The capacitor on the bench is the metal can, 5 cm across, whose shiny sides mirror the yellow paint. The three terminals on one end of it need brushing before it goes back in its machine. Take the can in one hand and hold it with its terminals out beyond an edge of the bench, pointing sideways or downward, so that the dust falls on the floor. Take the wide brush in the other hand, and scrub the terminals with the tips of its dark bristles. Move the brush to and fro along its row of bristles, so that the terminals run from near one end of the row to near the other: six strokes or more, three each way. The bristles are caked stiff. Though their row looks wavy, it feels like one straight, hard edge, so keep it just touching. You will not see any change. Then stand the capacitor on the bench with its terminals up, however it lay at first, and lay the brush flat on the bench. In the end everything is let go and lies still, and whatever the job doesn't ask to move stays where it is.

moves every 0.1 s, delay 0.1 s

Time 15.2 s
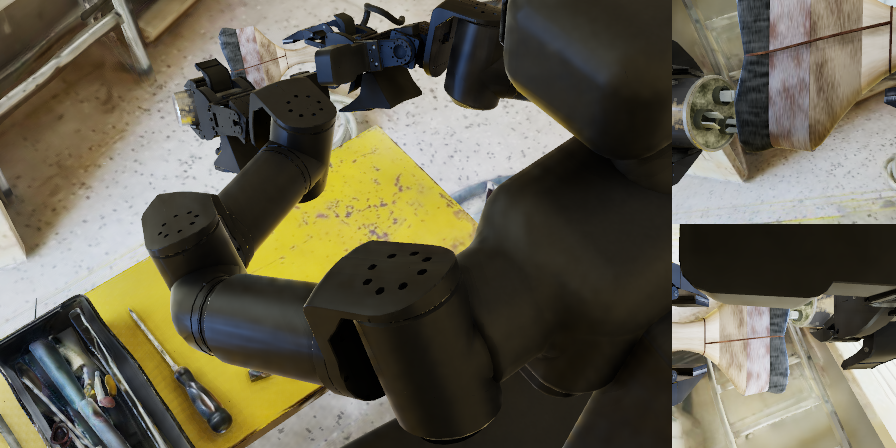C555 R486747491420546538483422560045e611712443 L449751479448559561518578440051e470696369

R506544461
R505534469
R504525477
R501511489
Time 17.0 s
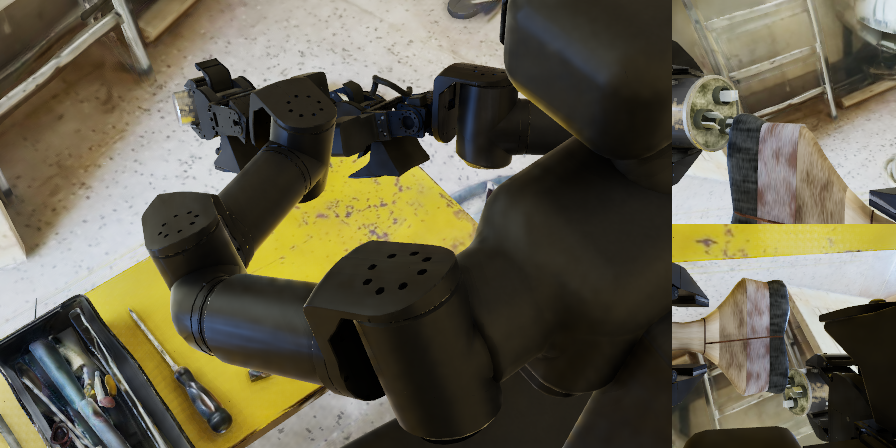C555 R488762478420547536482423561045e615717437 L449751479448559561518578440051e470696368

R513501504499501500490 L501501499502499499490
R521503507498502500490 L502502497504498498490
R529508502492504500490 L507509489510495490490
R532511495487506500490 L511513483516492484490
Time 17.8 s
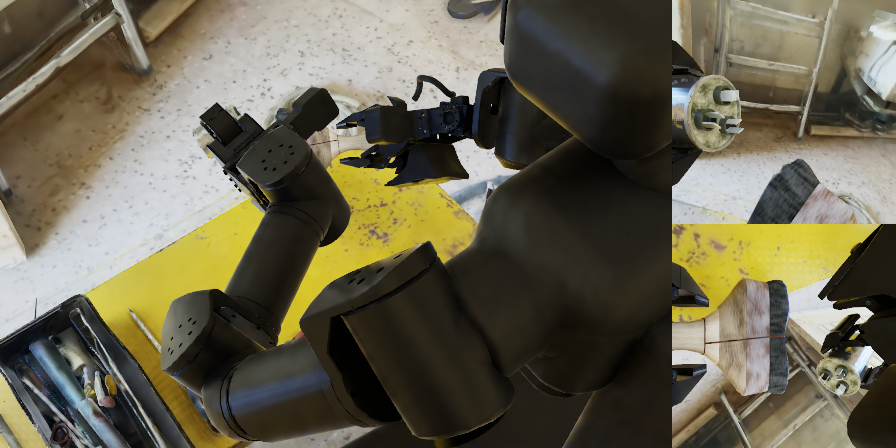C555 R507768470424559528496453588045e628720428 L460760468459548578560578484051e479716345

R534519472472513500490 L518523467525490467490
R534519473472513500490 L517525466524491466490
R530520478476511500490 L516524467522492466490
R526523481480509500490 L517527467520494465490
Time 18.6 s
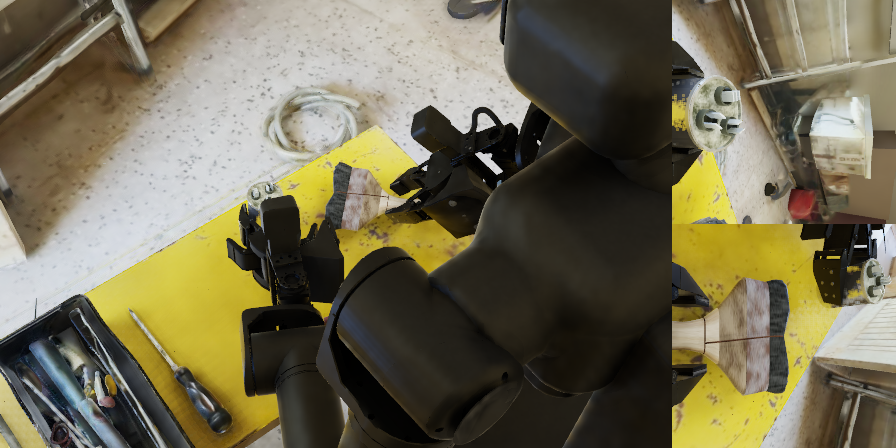C555 R523784455428568513519501598045e636724411 L475779448476526594597501524051e503729319

R501514500 L500518497
R501510501 L499513500
R502507501 L499506501e492499505
R501504500 L501503501e490498502
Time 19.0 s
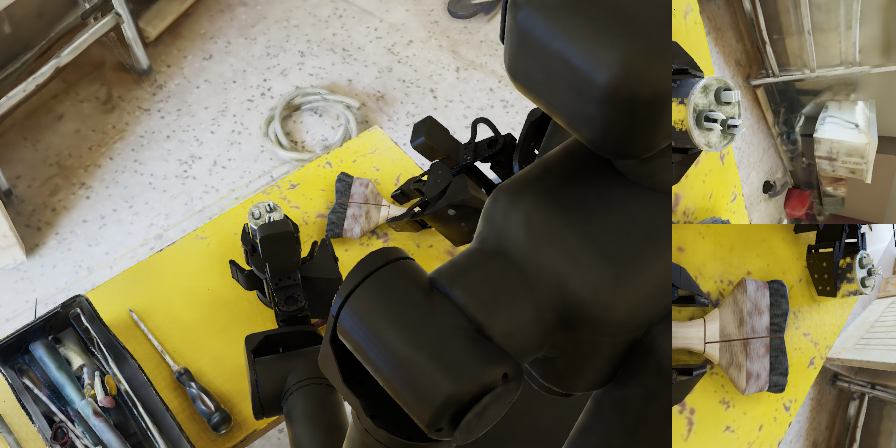C555 R523788455428569513519502598045e635724411 L475784447476526594597498525051e504729321

R501503500
R501502500
hold
hold
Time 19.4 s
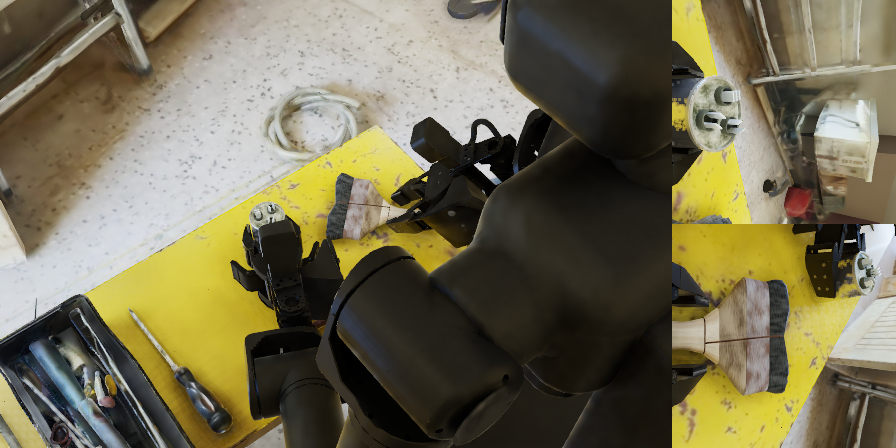C555 R524789455429569512519502598045e635724411 L475785447477526594597499525051e502729321

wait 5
R500500501500500500516 L500500500500500500540
R500500500500500500516 L500500500500500500540
R500500500500500500514 L500500500500500500535
R500501500500500500505 L500501500500500500516
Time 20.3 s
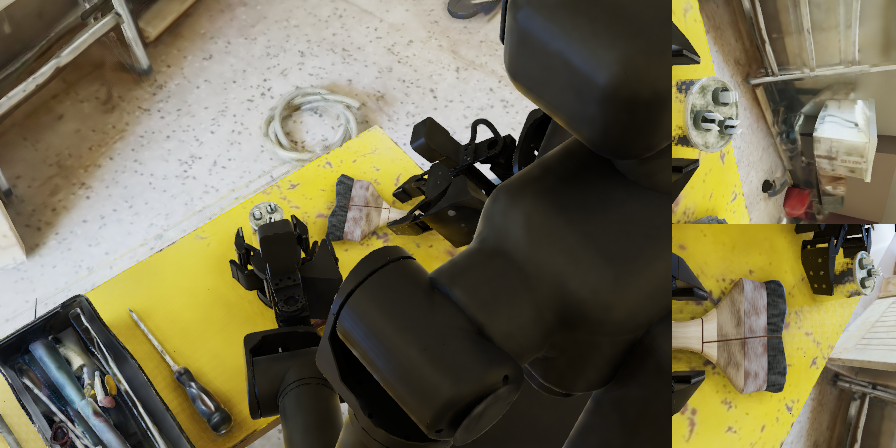C555 R523789455429569512519502598058e635724411 L475784447477525594597499525087e502729321

R501501500
hold
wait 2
R501497500 L502499496
R501493500 L503497492
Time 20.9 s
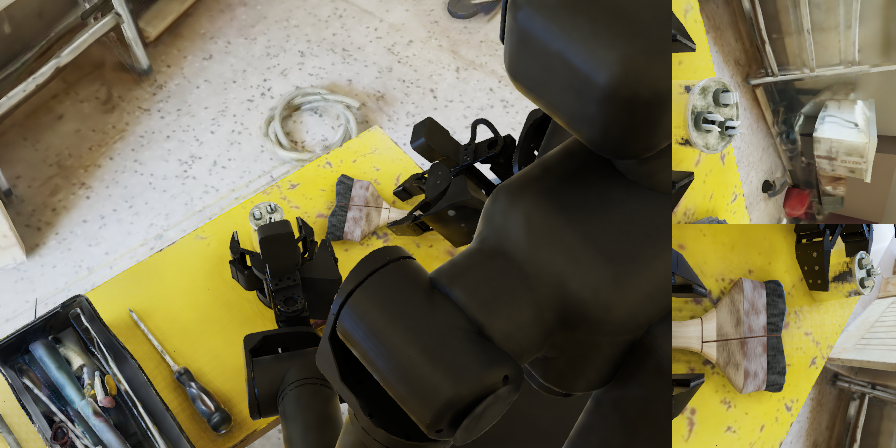C555 R523788455428569512519502598059e635724411 L475784447477525594597499524090e502728319

R501481500 L504492481
R503473499 L505487473
R505463499 L507478469
R509460499 L509471467
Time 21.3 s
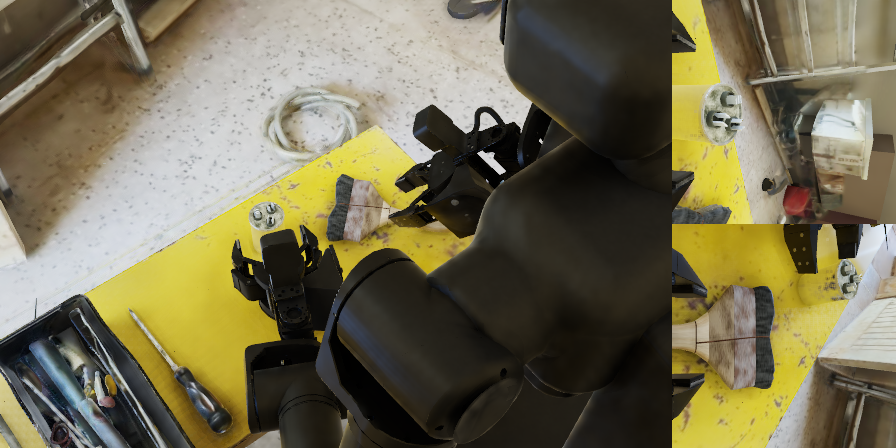C555 R525778454429569512519502598059e637723411 L477779438477526594597499524090e501726310

R508467500 L507475475
R506478500 L506482484
R504490499 L502491492
R501497500 L500498496
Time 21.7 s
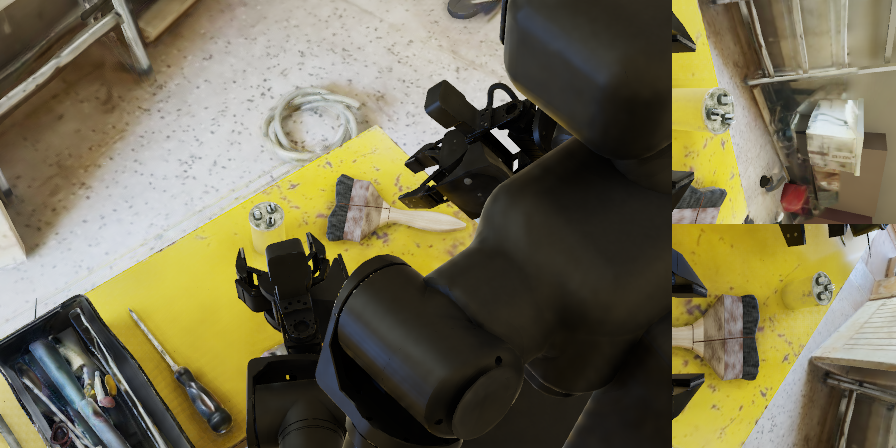C555 R527768454428569513519502598059e640722412 L479770431477525594597499524090e500723300

L499501498
L499501498
L499501498
L499501498
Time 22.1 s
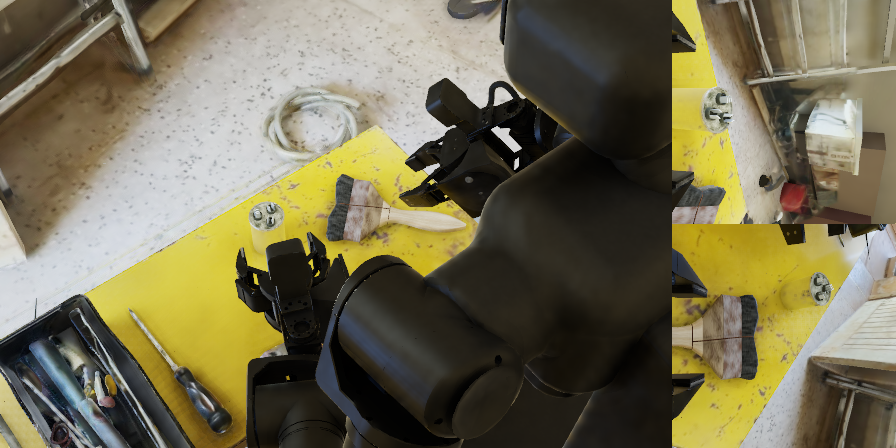C555 R527769454428569513519502598059e640722412 L479770431477525594597499524090e500722299

L499501498
hold
hold
hold
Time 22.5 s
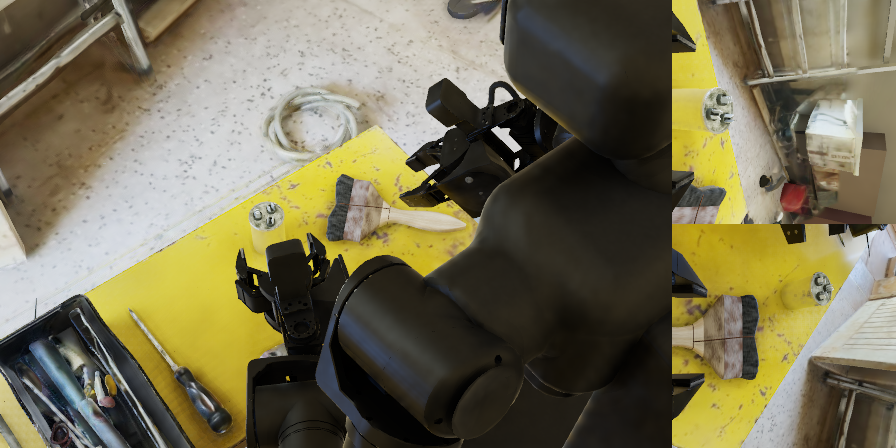C555 R527769454428569512519502598059e640722412 L479771431477525594597499524090e500722299

hold
hold
hold
hold
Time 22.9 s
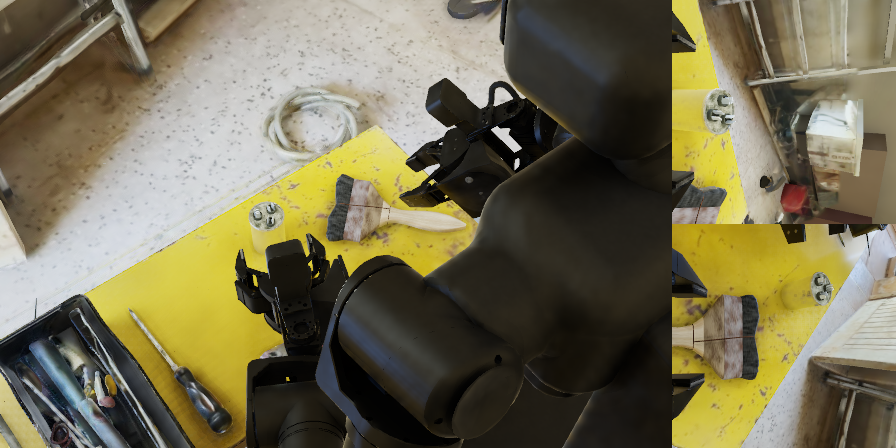C555 R527769454429569512519502598059e640722412 L479771430477525594597499524090e500722299

done
